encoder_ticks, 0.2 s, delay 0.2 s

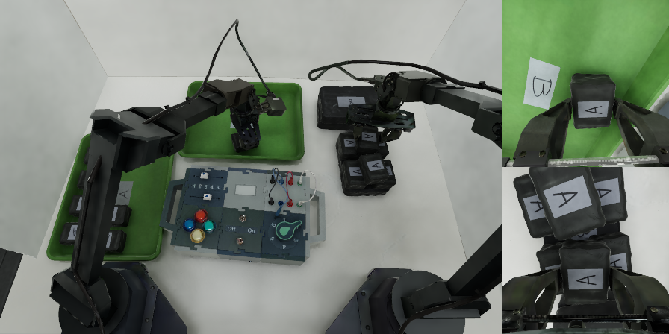R joints 0 21 15 -2 54 12, 401 -291 96, -3 0 -100, 17 99 0, 53. L joints -30 45 -15 1 60 40, 443 41 32, -1 1 -100, -95 -32 1, 52. Camera -3 0 746, 44 3 -90, 1 -100 -2
2053,2288,2222,2022,2663,2184,53,1706,2564,1875,2059,2731,2504,52

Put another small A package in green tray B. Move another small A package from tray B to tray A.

2141,2274,2169,2024,2719,2356,35,1756,2367,2046,2055,2750,2585,35
